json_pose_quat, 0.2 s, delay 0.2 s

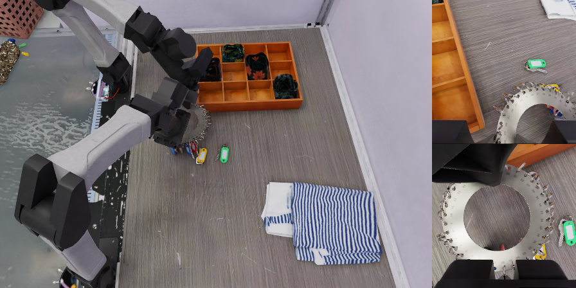R 198 19 82, 16 33 -93, 91 -41 1, 1. L 244 161 92, 49 -33 -81, -37 -92 15, 27. Camera 291 -361 832, 3 45 -89, 100 -7 0
{"right": {"position": [0.198, 0.019, 0.082], "rotation": [0.098, -0.825, -0.532, -0.160], "gripper": 0.001}, "left": {"position": [0.244, 0.161, 0.092], "rotation": [0.128, 0.937, -0.160, 0.285], "gripper": 0.027}}

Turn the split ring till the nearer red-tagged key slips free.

{"right": {"position": [0.203, 0.032, 0.103], "rotation": [0.197, -0.778, -0.505, -0.319], "gripper": 0.000}, "left": {"position": [0.238, 0.164, 0.086], "rotation": [0.123, 0.942, -0.160, 0.269], "gripper": 0.000}}
